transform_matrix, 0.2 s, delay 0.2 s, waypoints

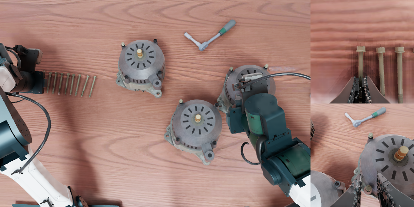R 290 -141 189, 79 16 -59, 20 -98 0, 18. L 396 444 15, 41 -4 -91, -8 -100 1, 3. Camera -3 1 921, 35 8 -93, 5 -100 -7
right matrix: 0.574 0.205 0.793 0.290 0.123 -0.979 0.164 -0.141 0.809 0.004 -0.587 0.189; gripper: 0.018
left matrix: 0.910 -0.079 0.407 0.396 -0.070 -0.997 -0.038 0.444 0.409 0.006 -0.913 0.015; gripper: 0.003

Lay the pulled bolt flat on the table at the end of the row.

right matrix: 0.575 0.203 0.793 0.290 0.125 -0.979 0.160 -0.141 0.809 0.007 -0.588 0.189
left matrix: 0.908 -0.077 0.411 0.396 -0.066 -0.997 -0.040 0.444 0.413 0.009 -0.911 0.014; gripper: 0.015
